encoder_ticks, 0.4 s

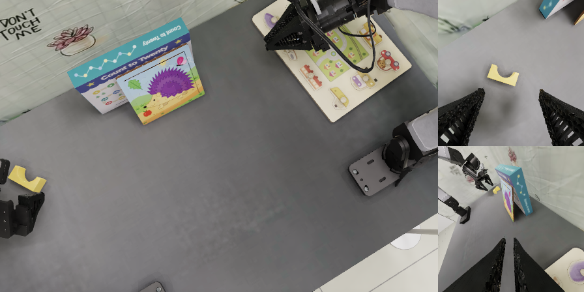R joints -6 91 49 -34 -64 -46, 298 -184 129, 19 88 -44, 81 -39 -44, 16. L joints 25 94 54 -43 29 61, 299 356 63, 30 -39 -87, -64 -75 12, 91. Camera 66 62 801, 17 -10 -98, -50 -86 0
1985,3084,2608,1662,1322,1529,16,2327,3112,2661,1564,2375,2739,91

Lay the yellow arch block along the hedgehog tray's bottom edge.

1943,3005,2610,1531,1402,1512,16,2354,3227,2681,1642,2506,2947,91
